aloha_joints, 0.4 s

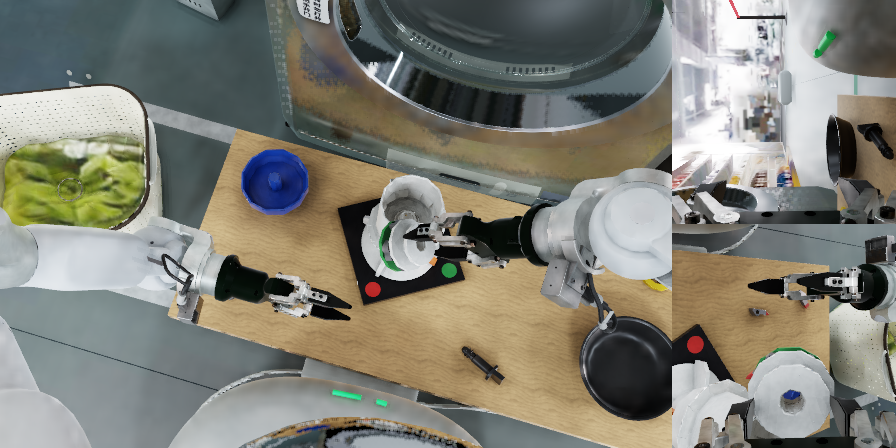R joints 27 34 -76 109 -23 30 -28, 393 -23 397, 1 65 -76, 0 76 65, 56. L joints 9 -40 89 -73 63 -20 -69, 299 60 286, -1 -100 0, 0 0 -100, 84. Camera 105 22 1264, 31 8 -95, 26 -97 0
[0.152, -0.705, 1.546, -1.269, 1.097, -0.345, -1.196, 0.87, 0.467, 0.600, -1.325, 1.911, -0.396, 0.527, -0.484, 0.58]

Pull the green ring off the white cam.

[0.172, -0.697, 1.511, -1.273, 1.114, -0.358, -1.186, 0.88, 0.265, 0.428, -1.328, 1.889, -0.688, 0.590, 0.030, 0.43]
